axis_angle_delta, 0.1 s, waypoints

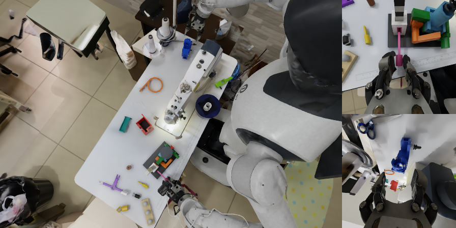R 479 -360 161, 18 32 -93, -94 -23 -26, 72. L 184 441 47, 72 -16 -67, -21 -98 0, 18. Camera 237 308 1017, 12 -21 -97, -87 -50 0

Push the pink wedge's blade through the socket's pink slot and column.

right position: 0.0 0.1 0.1; rotation: -0.14 -0.97 0.17 0.4; gripper: 7.2
left position: 0.5 -0.2 0.0; rotation: -0.23 -0.87 -0.43 1.0; gripper: 0.0
